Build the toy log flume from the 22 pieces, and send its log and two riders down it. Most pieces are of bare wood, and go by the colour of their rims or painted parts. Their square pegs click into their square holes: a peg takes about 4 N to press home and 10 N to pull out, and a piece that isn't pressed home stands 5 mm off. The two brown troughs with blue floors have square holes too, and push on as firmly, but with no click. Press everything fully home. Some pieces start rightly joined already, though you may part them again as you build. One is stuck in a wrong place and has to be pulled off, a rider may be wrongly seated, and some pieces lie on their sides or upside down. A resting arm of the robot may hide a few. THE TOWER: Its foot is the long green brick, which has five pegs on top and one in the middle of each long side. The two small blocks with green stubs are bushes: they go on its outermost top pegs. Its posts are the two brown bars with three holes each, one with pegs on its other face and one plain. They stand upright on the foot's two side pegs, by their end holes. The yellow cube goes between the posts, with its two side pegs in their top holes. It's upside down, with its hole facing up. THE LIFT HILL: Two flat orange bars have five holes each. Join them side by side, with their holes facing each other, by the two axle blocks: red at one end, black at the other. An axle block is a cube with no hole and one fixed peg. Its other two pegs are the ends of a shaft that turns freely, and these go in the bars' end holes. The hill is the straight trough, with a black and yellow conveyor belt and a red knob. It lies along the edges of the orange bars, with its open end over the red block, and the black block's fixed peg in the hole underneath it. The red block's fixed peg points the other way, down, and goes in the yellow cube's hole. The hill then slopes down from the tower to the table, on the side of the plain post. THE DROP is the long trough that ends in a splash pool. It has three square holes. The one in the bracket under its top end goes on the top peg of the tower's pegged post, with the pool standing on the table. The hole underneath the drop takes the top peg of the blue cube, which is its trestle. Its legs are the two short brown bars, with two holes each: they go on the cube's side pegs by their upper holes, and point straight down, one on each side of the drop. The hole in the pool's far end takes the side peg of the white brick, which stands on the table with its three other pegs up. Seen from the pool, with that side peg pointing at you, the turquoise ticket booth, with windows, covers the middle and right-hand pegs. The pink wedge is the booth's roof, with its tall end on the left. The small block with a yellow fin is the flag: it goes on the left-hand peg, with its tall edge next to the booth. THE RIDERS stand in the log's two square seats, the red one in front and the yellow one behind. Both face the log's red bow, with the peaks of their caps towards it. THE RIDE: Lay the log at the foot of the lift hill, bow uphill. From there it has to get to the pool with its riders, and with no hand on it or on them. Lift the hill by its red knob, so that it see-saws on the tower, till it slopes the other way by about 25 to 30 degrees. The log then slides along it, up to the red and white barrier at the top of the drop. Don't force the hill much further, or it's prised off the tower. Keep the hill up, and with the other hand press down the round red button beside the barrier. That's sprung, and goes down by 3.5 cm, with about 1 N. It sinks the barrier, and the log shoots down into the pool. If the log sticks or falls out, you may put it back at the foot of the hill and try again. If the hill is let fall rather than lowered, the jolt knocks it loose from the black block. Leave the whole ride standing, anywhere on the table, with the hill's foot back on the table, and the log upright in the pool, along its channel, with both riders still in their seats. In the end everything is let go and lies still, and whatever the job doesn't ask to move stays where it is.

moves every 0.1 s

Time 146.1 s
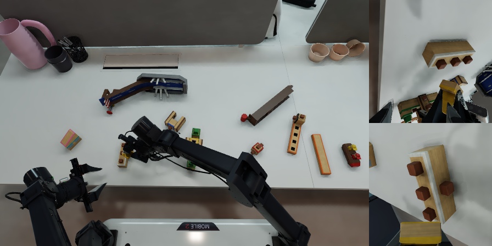C563 R439698320428569505565570470031 L425690297543575550469461587049

R495496498483516501490 L504503498499483483500
R495496498484516501490 L504503498499483483500
R495495498484516501490 L504503498499484483500
R495495499483516502490 L504503498499484482500
R495495499483516502490 L503503498500484482500
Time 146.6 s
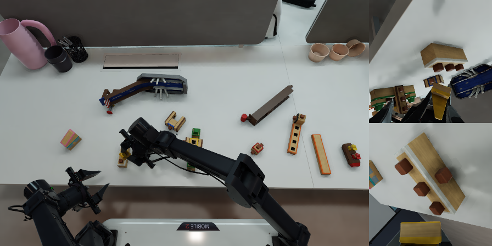C563 R437697319428569506552559438031 L426692296545566560440473575049

R495495499483516502490 L503502499500483482500
R494494498483515502490 L503501499500484482500
R494494498483515501490 L503501500501484482500
R495495498483515501490 L504501499501485482500
R495495498483515501490 L503500500501485482500
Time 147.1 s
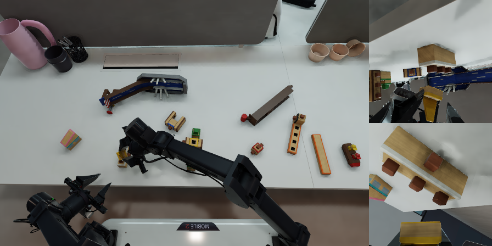C563 R434696318428569505533541415031 L426694295543556571419490557049

R495496498483516501490 L503499500501489486500
R495496498483516501490 L503499500502493489500
R495496498483516501490 L503498500502496493500
R496496498483516501490 L503498500501498496500
R496498498483516501490 L503498500501499497500
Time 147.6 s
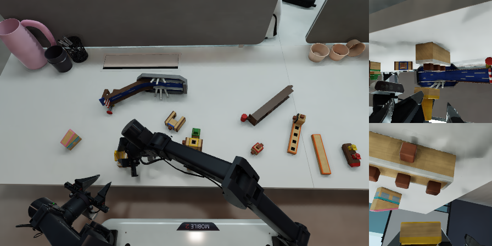C563 R431695317428569505510518402031 L426694296541551575414496550049

R495499498483515501490 L503499500501500496500
R496503499486512501490 L503499500501500497500
R497505500490509501490 L503498500
R498504500494506501490 L502499500
R498505500497503501490
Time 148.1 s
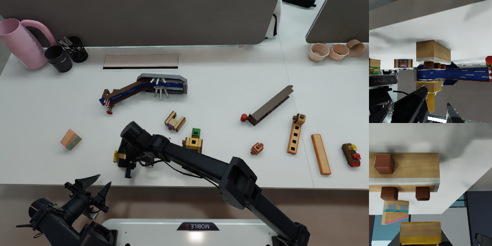C563 R430697316428570505495501400031 L426693296542550576413497550049

R499505500
R499505500
R499504500
R499502500
hold
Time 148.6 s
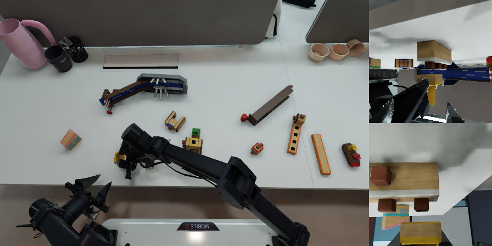C563 R430700316428569505494500400031 L426693296543550576413498550049

hold
R500498500
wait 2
R499497500
R500497500
R500498501
R500498501
R500498501
R500498501
R500498501
hold
R501500501
R501502501500501499490
R501503501
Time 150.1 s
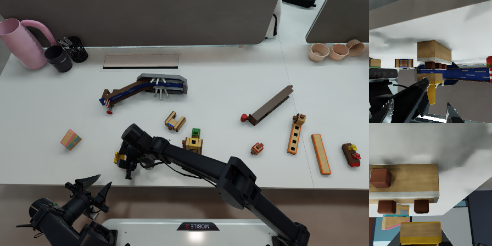C563 R430700316428569505494500400031 L426693296543550576413498550049

R502505500
R501507500
R501507500
R500506500
R501508500
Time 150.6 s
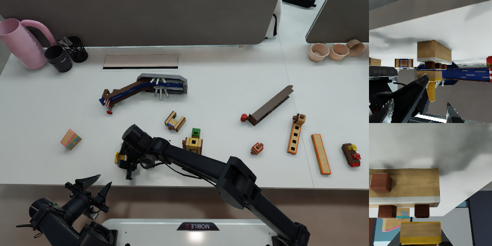C563 R430701316428569505493501400031 L426693296543550576413498550049

R501508500
R501507500
R501506500
R501506500
R501505500
R501505500
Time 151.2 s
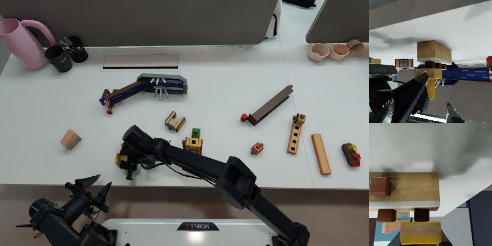C563 R430702316428569505493501400031 L426693296543550576413498550049

R501504500
R500504500
R500504500
R501503500
hold
hold
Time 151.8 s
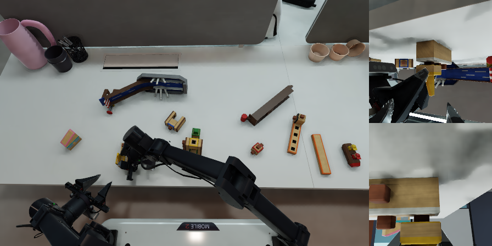C563 R430704316429570505493500400031 L426693296543550576413498550049

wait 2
R503508499499500498490
R506518498498500495490
R507522497498500494490
R508526497497501493490
R514538493496501489490
R520549490494501486490
R521550490494501485490
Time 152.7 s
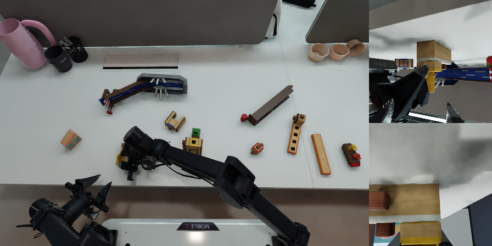C563 R430705316428570505494500400031 L426693296543550576413498550049

R520547491494501485490
R520547491494501486490
R520547491494501486490
R521547491494501486490
R514532493496501489490
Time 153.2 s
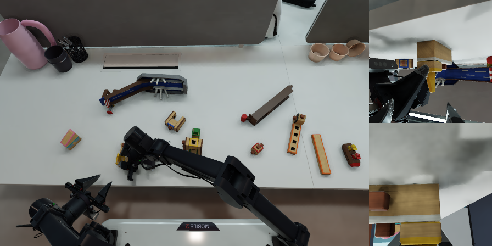C563 R430705316428569504494500400031 L426693296543550576413498550049

R508518496498501493490
R504506498499501497490
R499493500501500501490
R500496499
R500497499
R501498499
R501498500
R501497500
R501498500
R500498500
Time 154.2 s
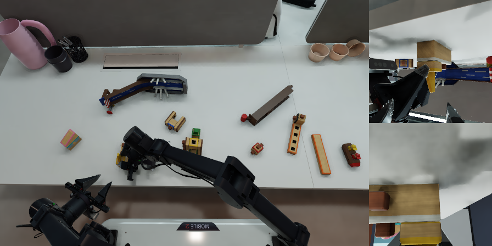C563 R430705316429570505493500400031 L426693296543550576413498550049

R500498499
R500498499
hold
hold
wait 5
R500499500500500500514 L496498501498501500507
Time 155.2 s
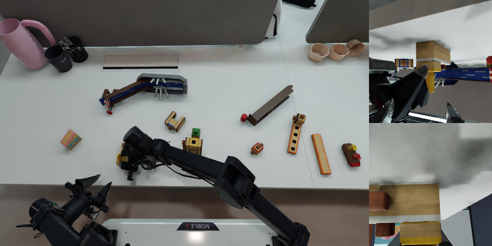C563 R430705316429570505493500400031 L426693296543550575413499550050

R500500500500500500509 L492496503496502501507
R500500500500500500508 L482493507492503504500
L475492509488504505500
R508494500 L470493512486504506500
R515488500 L469495513485503506500
